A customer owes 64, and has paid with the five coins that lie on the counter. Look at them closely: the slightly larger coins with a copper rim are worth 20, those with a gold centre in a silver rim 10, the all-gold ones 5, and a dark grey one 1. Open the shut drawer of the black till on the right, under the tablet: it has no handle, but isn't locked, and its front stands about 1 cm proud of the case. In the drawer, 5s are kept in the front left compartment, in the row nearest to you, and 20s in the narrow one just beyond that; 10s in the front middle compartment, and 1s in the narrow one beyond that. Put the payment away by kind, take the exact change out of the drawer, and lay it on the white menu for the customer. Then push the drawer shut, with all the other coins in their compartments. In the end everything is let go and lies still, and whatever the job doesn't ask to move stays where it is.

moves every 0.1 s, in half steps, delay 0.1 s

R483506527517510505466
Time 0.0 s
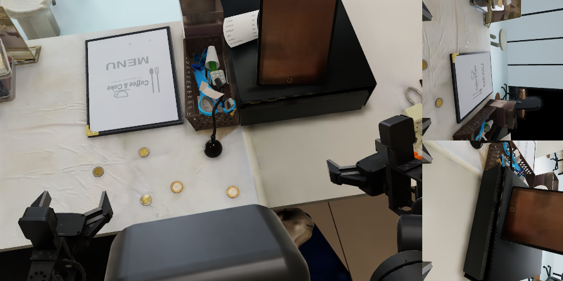C562 R561688347466560573591502541107e573678231 L426686328500527596600500500107e430668189

R464512556534520512466
R449528558536522517460
R451528558538522515460e463496471
R453528557534518512460e494496491
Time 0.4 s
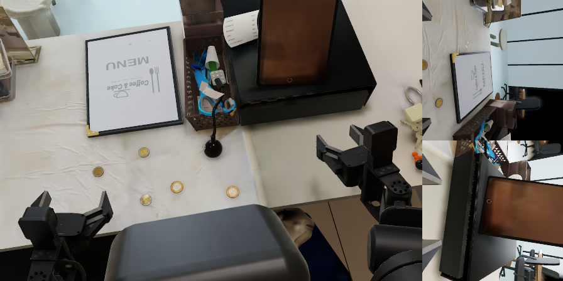C562 R555688359475536590596499527062e560680227 L426686328500527596600500500107e430668189

R456534553529516507460
R462526552521512506461
R469522549513506506474e511514543
R483514550508502501491e532512548
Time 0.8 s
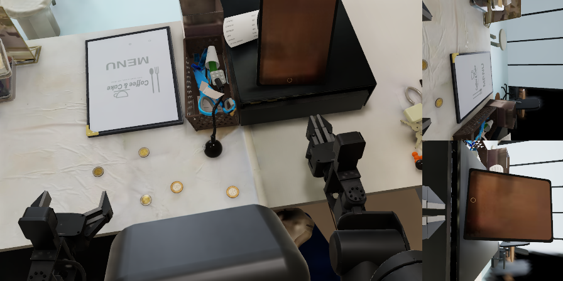C562 R548693370485516597599500516004e557681230 L426686328500527596600500500107e430668189

R486514546
R491504529
R496498509e512500510
Re514498502
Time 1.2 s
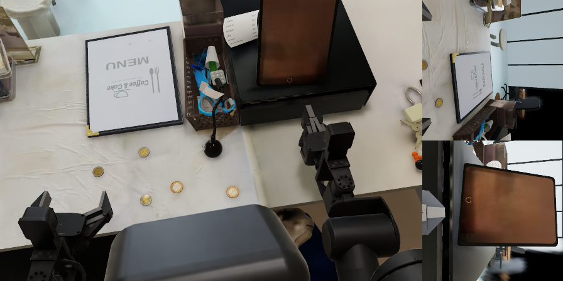C562 R546695377485514598599500515000e561683237 L426686328500527596600500500107e430668189

hold
hold
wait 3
R497502516
R494502532
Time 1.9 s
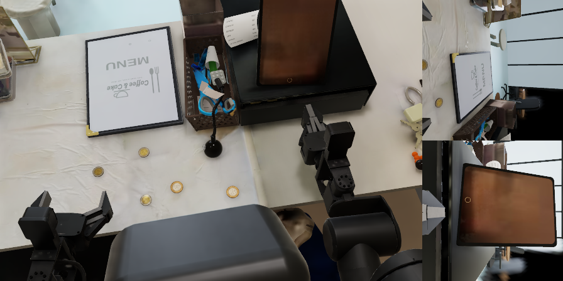C562 R546695378485514598599500515000e563683238 L426686328500527596600500500107e430668189

R491496541e529502544
R493496541e541500546
R493500527
R495504517
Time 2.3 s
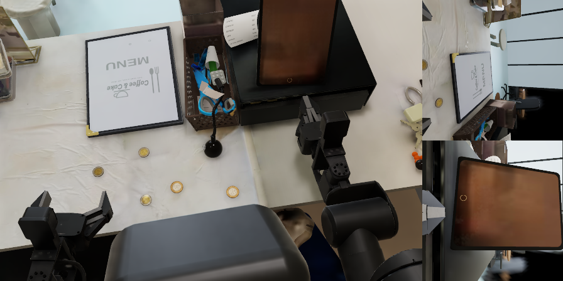C562 R545696384485515598599500515000e567683245 L426686328500527596600500500107e430668189

R497508508e532494516
R499506504e542490514
R498508502
R496512501
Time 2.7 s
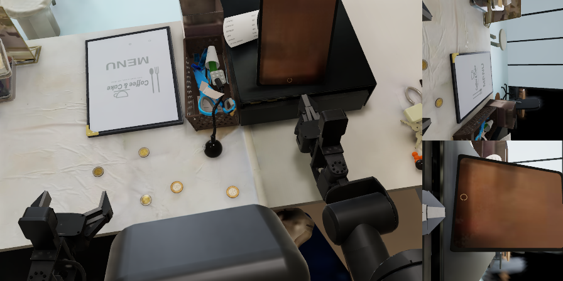C562 R545697386485514598599500515000e572682247 L426686328500527596600500500107e430668189

R498520500
R498528500e523494510
R499536496e527492511
R499544494
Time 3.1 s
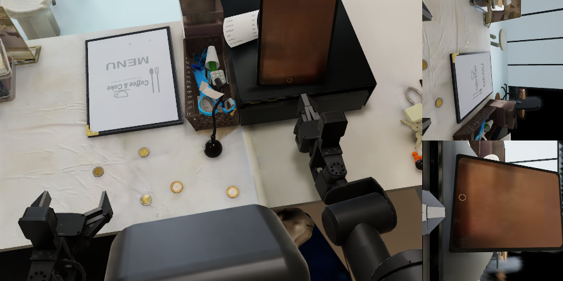C562 R545697386485511598599500515000e574682249 L426686328500527596600500500107e430668189

R500542490492500499500
R500540488490500498500
R502540480490500498500
R503540472490500498500e521492485
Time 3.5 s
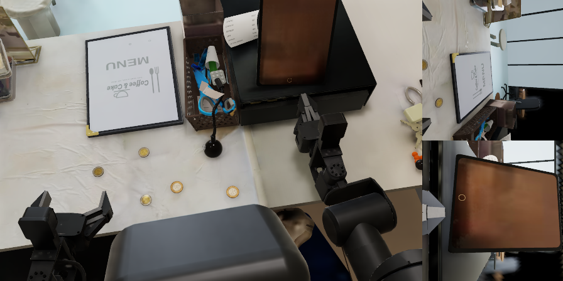C562 R545697386485509598599500515000e576681249 L426686328500527596600500500107e430668189

R505542458490500498500e527488474
R505542448490500498500
R507540436482500497500
R509540428472500495500
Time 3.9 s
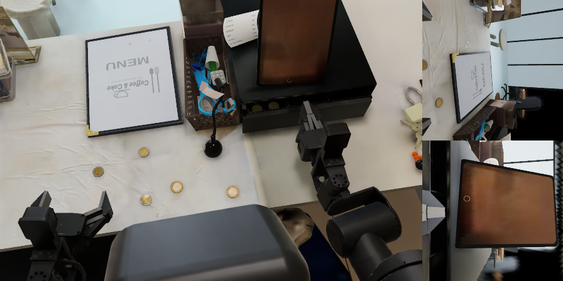C562 R546697380485510598599500515000e580679244 L426686328500527596600500500107e430668189

R509538426470498495500
R509538426470498495500
R509538424470500495500
R510536423470500495500
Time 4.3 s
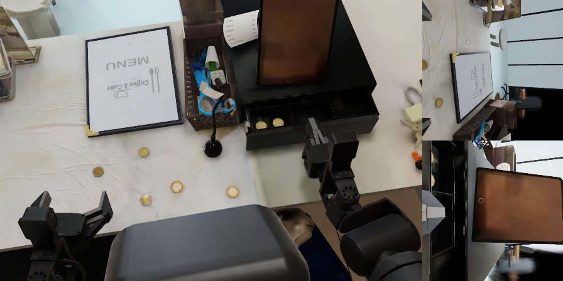C562 R547697368486523596599500515000e586674234 L426686328500527596600500500107e430668189

R510536423470498495500
R509534424472498495500
R509534424472500495500e507472450
R510534423470500497500e503472452
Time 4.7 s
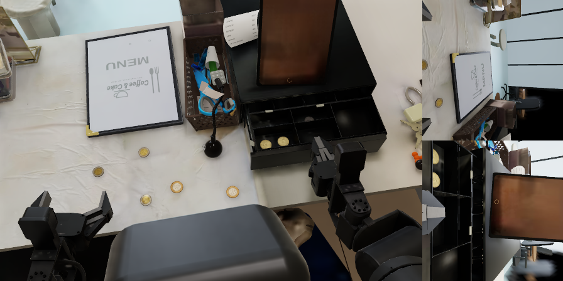C562 R549697356487536592599500515000e590668226 L426686328500527596600500500107e430668189

R510532435478500498500
R507530448486498498500
R504508468490498498500
R501486484490500498500
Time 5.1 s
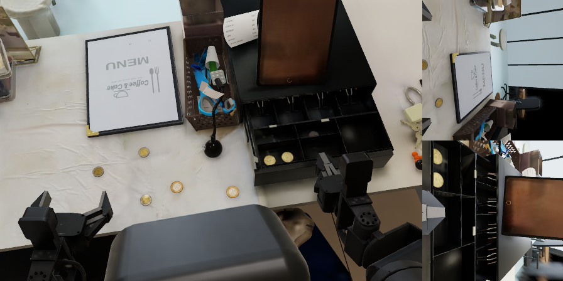C562 R551697347487544589599500515000e591664219 L426686328500527596600500500107e430668189

R499466494
R500446502
R503458507
R503482507
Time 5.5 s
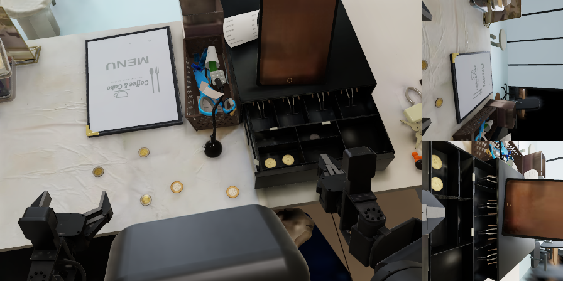C562 R550692344487548587599500515000e592663220 L426686328500527596600500500107e430668189

hold
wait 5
R472500495482486497514
R443500490465472494508
R433478500466468488510
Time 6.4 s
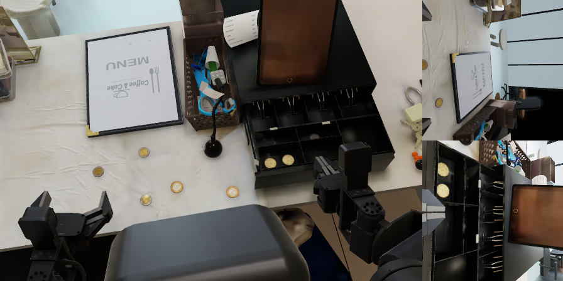C562 R546694342482558579598501522005e592666226 L426686328500527596600500500107e430668189

R434476506466468486500
R433474512468468484510e498518707
R427478511465464482507e574436714
R425492497456458472510e597378729
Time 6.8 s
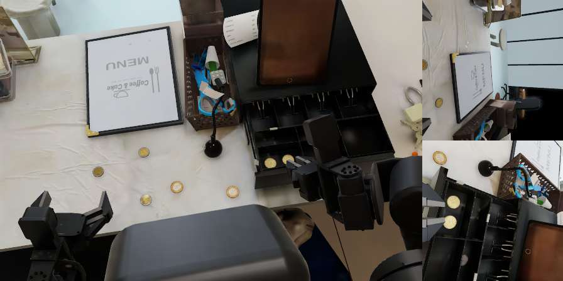C562 R532691341472576559591502540016e589674257 L426686328500527596600500500107e430668189

R431500490450458463507e566358733
R443508490451460457511e509364713
R446506494457462456508e460376690
R441500500463464457511e431374671
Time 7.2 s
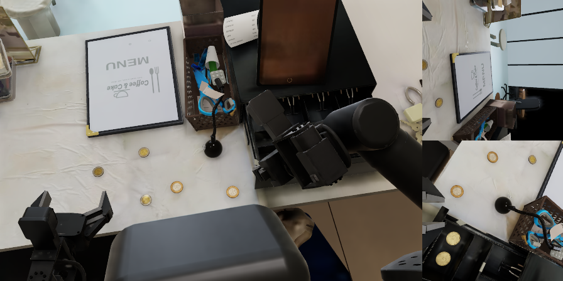C562 R517691338475593526578503563028e595655293 L426686328500527596600500500107e430668189

R439496501469464458507e404374650
R451506503480470464508e404406607
R464514510488480474505
R481534503492490486500
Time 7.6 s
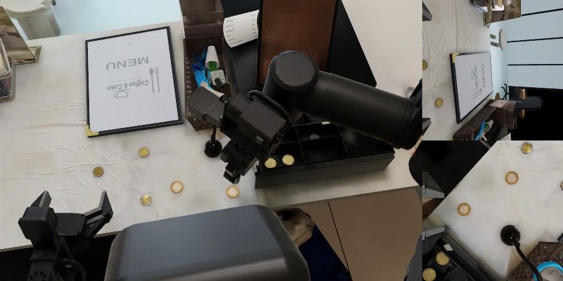C562 R505691336495600503562501579038e580636319 L426686328500527596600500500107e430668189

R493544503497496493500
R501552496e493500503
R499554494e497496504
R506550501
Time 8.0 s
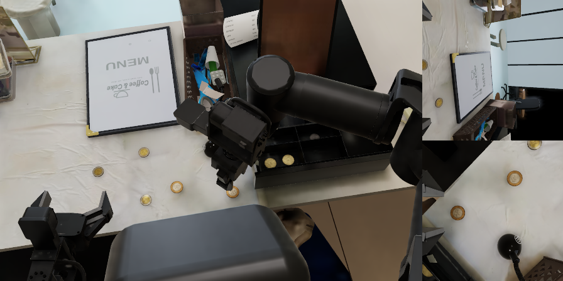C562 R503700337499600500559500581040e573636321 L426686328500527596600500500107e430668189

R504552499
R499554494
R499554494e494508499
R499532494e500494502
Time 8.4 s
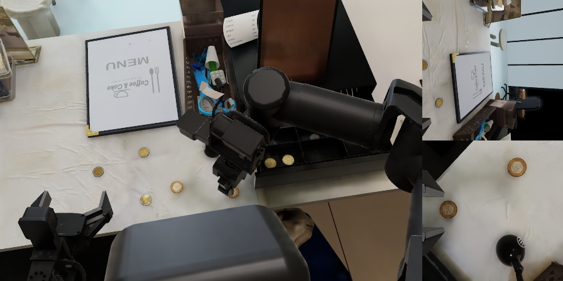C562 R504711337500600500559500581040e572639320 L426686328500527596600500500107e430668189

R504508501
hold
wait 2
R502512498
R502522498
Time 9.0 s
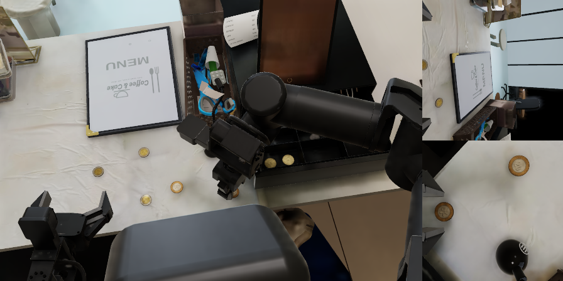C562 R504713337500600500559500581040e572639320 L426686328500527596600500500107e430668189

R499526496
R497526495
R499520496e498496502
R501514496e499490504
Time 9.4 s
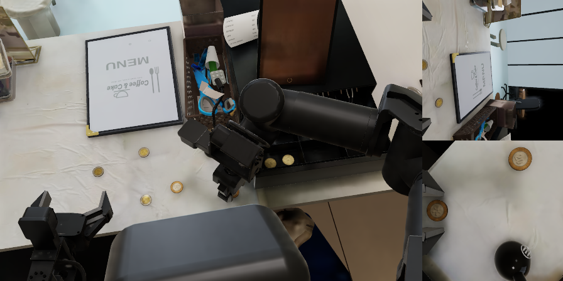C562 R504718337500600500559500580040e571641320 L426686328500527596600500500107e430668189

R504506503
R502506500
R500504500500500500490
R500504498500500500490
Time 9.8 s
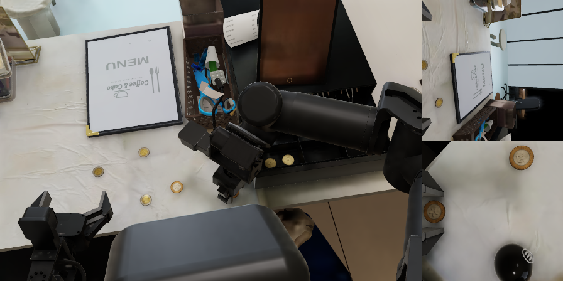C562 R504719337500600500559500581038e571640320 L426686328500527596600500500107e430668189

R500504498500500500486
R500502498500500500491e501486506
R501504496500500500471e501484506
R505504497500500498472
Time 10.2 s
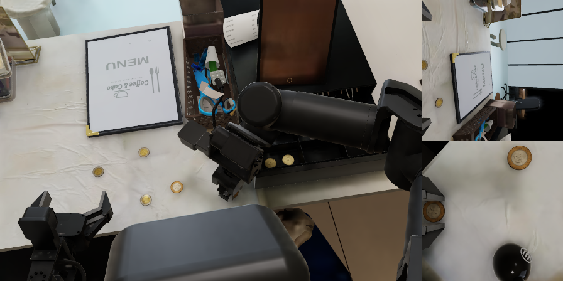C562 R503719337500600501559500581028e571639321 L426686328500527596600500500107e430668189

R505504497498500498473
R505504497498500500473
R502504498
R502504498
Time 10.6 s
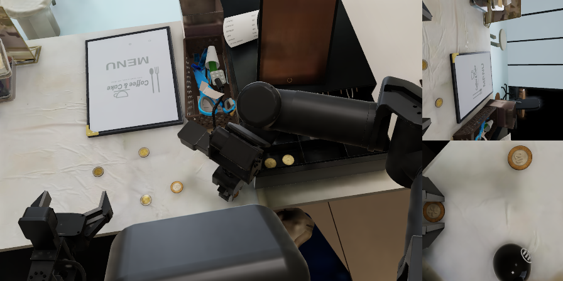C562 R503719337500600500559500581027e571638321 L426686328500527596600500500107e430668189

R503504496
R503504496
R503504496
R502504498
R502472498
R503442496
R501424504
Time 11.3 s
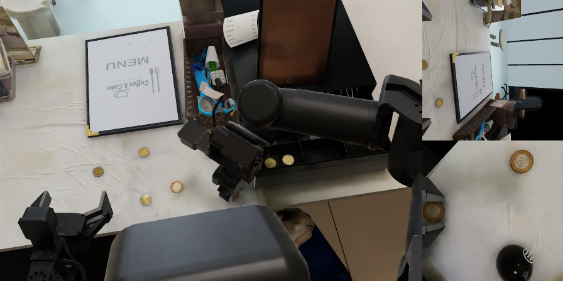C562 R503716336500600499559501580027e572636322 L426686328500527596600500500107e430668189

R501422504
R501422504
R501424504
R510432514502506498490
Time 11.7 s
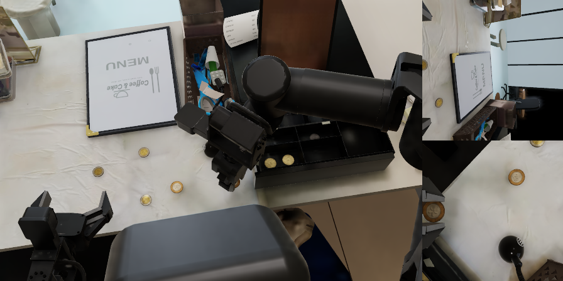C562 R503700336500600499559501580027e574627324 L426686328500527596600500500107e430668189

R517442521502514498490e518442503
R535466541502532500490e536454494
R553484558502546500490
R563498566500554498490
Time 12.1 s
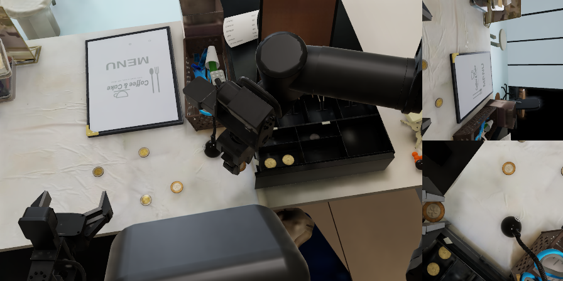C562 R508690342500600500572500570027e579618323 L426686328500527596600500500107e430668189

R561500566500556498490
R561500566500556500490
R561500566500556500490
R551512554500546500490e522488488
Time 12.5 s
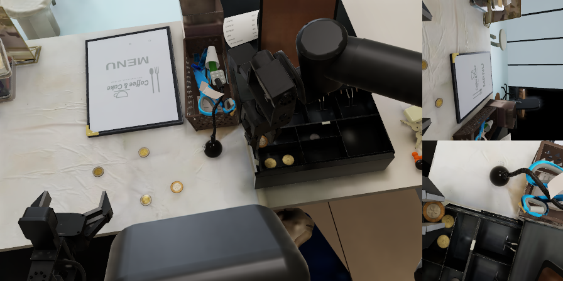C562 R520690355500600500593500536027e587616320 L426686328500527596600500500107e430668189

R542522540500536500490e514492492
R525534521500518498490
R511548508498506500490
R501536496
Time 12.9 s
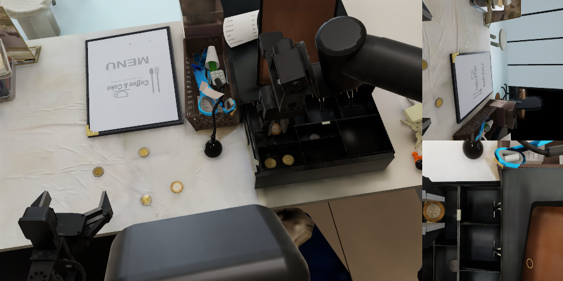C562 R527695363500600501599500515027e590616318 L426686328500527596600500500107e430668189

R501514494
hold
hold
R500508500
R499514504
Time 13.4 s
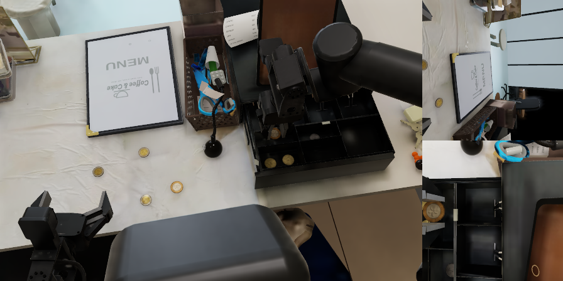C562 R527698363500600500599500515027e589617318 L426686328500527596600500500107e430668189

R500524502
R500530500
R503534496
R503536496
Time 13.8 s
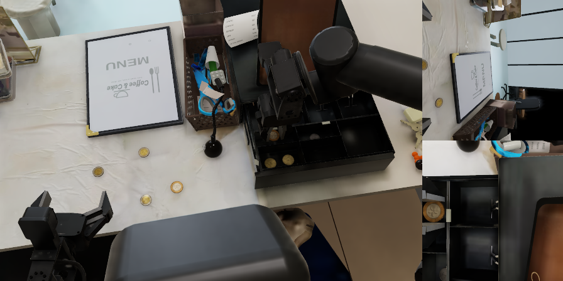C562 R527702363500600500599500515027e588619319 L426686328500527596600500500107e430668189

R500536498
R500536498
R501522496
R501510496
